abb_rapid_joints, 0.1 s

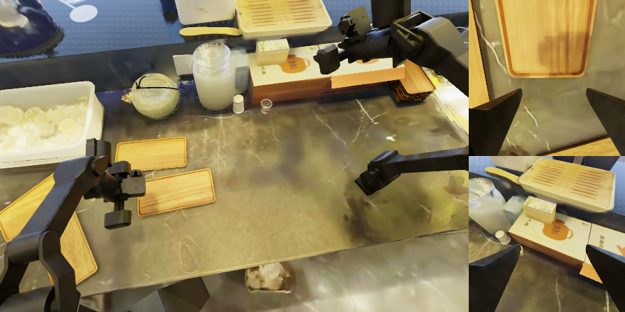R joints 1 69 73 -44 1 -1, 349 -395 283, 75 -1 -66, 1 -100 3, 86. L joints -17 110 79 -59 0 92, 335 298 47, 0 0 -100, -94 33 0, 86. Camera 23 105 732, 37 -21 -91, -51 -86 0
T_ROB_R: MoveAbsJ [1.3,69.5,72.7,-44.4,1.3,-0.6], vmax, fine, tool0;
T_ROB_R: g_MoveTo 85.7;
T_ROB_L: MoveAbsJ [-17.0,110.2,78.6,-58.7,0.1,92.2], vmax, fine, tool0;
T_ROB_L: g_MoveTo 86.0;

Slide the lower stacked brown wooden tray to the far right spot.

T_ROB_L: MoveAbsJ [-17.1,110.3,78.5,-58.5,0.1,92.4], vmax, fine, tool0;
T_ROB_L: g_MoveTo 84.9;
